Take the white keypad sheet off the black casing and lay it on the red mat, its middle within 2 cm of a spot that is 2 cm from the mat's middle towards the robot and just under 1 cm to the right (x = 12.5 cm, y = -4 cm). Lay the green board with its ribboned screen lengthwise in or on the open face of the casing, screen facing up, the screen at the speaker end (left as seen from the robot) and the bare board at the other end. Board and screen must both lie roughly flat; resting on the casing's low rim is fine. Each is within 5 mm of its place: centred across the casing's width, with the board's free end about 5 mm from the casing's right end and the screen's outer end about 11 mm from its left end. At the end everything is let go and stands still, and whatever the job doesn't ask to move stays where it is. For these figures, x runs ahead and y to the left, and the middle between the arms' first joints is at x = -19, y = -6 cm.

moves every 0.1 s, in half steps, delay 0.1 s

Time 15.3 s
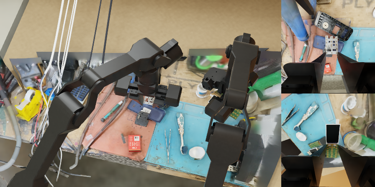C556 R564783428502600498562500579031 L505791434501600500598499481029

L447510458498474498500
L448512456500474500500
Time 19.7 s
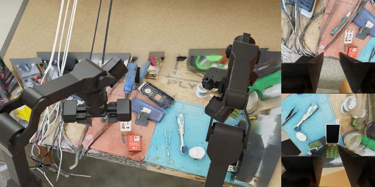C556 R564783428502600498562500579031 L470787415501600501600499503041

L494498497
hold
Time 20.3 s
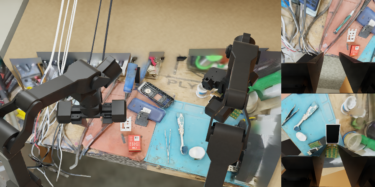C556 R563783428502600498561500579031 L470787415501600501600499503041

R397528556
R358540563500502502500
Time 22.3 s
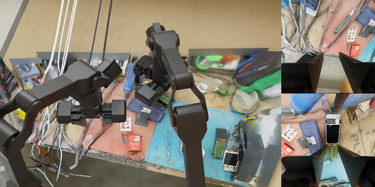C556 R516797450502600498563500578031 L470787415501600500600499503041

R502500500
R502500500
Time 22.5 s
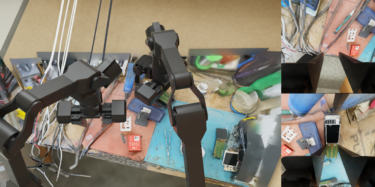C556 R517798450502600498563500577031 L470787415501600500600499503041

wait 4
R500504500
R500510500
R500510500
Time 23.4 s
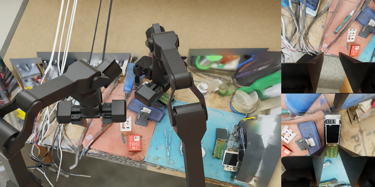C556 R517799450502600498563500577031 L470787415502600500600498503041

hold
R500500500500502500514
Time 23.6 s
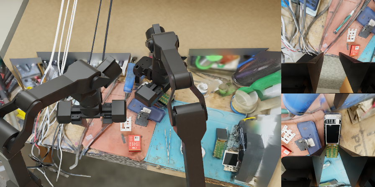C556 R517799450502600498563500577031 L470787415502600500600498503041

R500500500500502500509
hold
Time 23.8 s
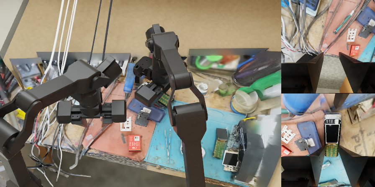C556 R517799450502600498564500577045 L470787415502600500600498503041

R498500500500500502494
R500488500
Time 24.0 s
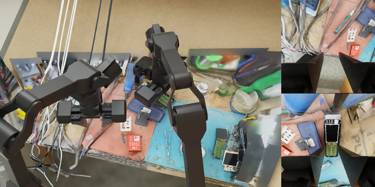C556 R517799450502600498564500577038 L470787415502600500600498503041

R500478500
R498474498
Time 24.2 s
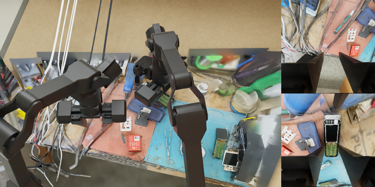C556 R517798450501600499564500577038 L470787415502600500600498503041

R503474494
R505472491500500500510
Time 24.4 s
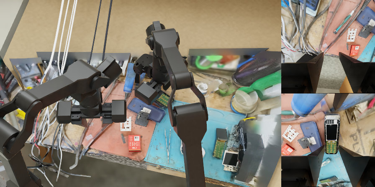C556 R517795449501600498564500577038 L470787415502600500600498503041

R504472488500500500510
R503476490500500500506
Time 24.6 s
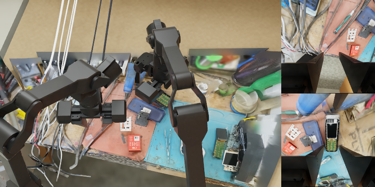C556 R517792448501600498564500577050 L470787415502600500600498503041

R503478490500500500505
R506476489500500500505
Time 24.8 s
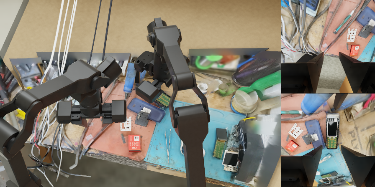C556 R518790447501600498564501577050 L470787415502600500600498503041

R505478491500500500505
R501488494
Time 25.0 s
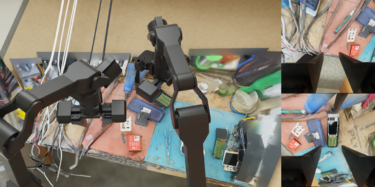C556 R518788446501600498564500577054 L470787415502600500600498503041

hold
hold
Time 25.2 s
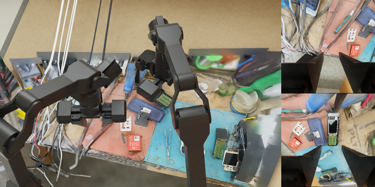C556 R518787446501600498564501577054 L470787415502600500600498503041

hold
hold
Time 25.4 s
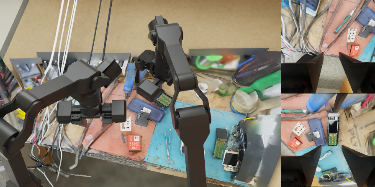C556 R518787446501600498564501577054 L470787415502600500600498503041

hold
hold
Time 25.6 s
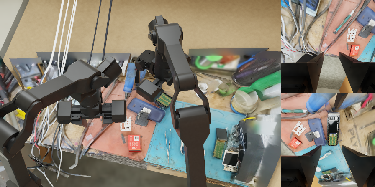C556 R518787446501600498564501577054 L470787415502600500600498503041

hold
hold
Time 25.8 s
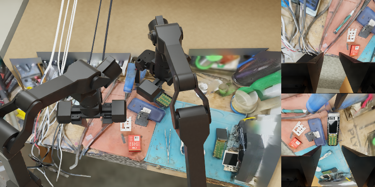C556 R518787446501600498564500577054 L470787415502600500600498503041

hold
hold
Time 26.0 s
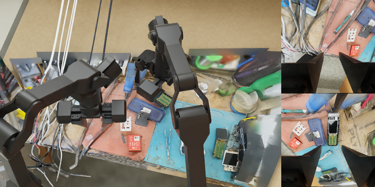C556 R518787446501600498564500577054 L470787415502600500600498503041

hold
hold
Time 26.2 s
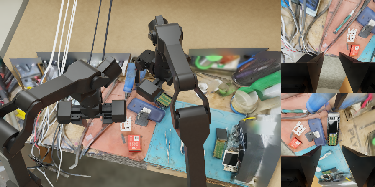C556 R518787446501600498564500577054 L470787415502600500600498503041

hold
hold
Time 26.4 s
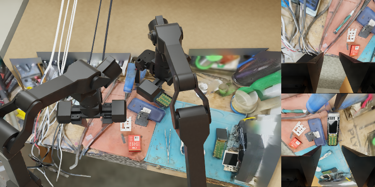C556 R518787446501600498564500577054 L470787415502600500600498503041

done
